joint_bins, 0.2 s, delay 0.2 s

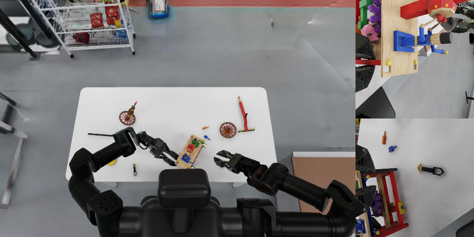R joints -22 -94 60 -137 115 -14 1, 312 -187 117, 41 58 -71, -75 65 10, 22. L joints -50 45 -85 -86 29 -16 -61, 284 17 62, -43 -75 -50, -87 49 0, 8. Camera 29 1 1346, 37 1 -93, 1 -100 -1

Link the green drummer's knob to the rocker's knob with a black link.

109 156 113 134 87 66 160 62 128 128 128 128 128 128 128 0
